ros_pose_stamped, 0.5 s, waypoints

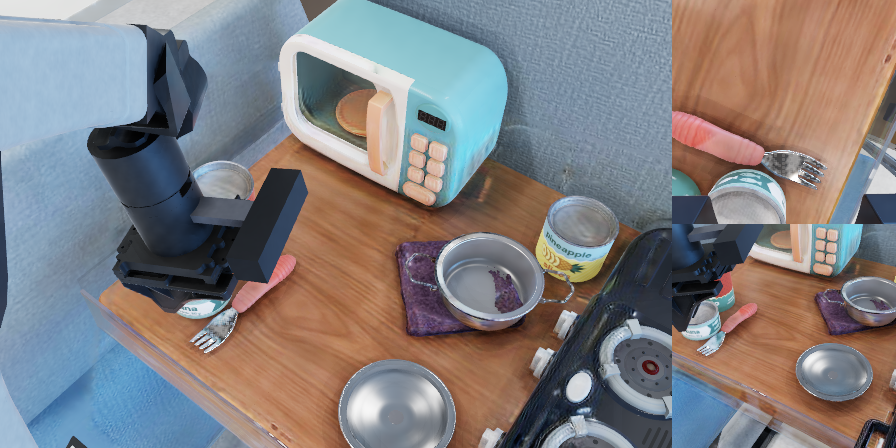R 239 157 45, 8 -19 -98, -93 -35 -1, 28. Camera 42 -183 569, 51 40 -76, 61 -79 0
pose: {position: {x: 0.2385, y: 0.1572, z: 0.0446}, orientation: {x: 0.818, y: -0.566, z: 0.088, w: 0.054}}
gripper: {position: 0.0283}

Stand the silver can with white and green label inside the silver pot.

pose: {position: {x: 0.2405, y: 0.1569, z: 0.0301}, orientation: {x: 0.816, y: -0.568, z: 0.082, w: 0.062}}
gripper: {position: 0.0288}
